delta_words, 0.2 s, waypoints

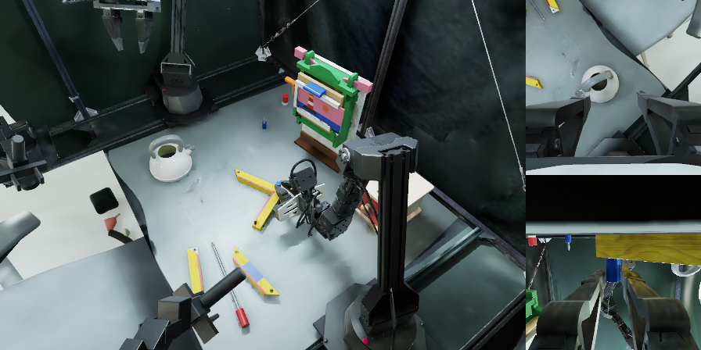R 42 753 607, -54 24 81, -84 -1 -55, 13. L -322 432 782, -9 88 -47, -98 1 20, 48. Camera 794, -1 76 65, 100 1 0

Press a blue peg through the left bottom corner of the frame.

R left 1 down 7 near 1 tipnear 1 tipright 1 close 13 L right 0 tipaway 0 close 1
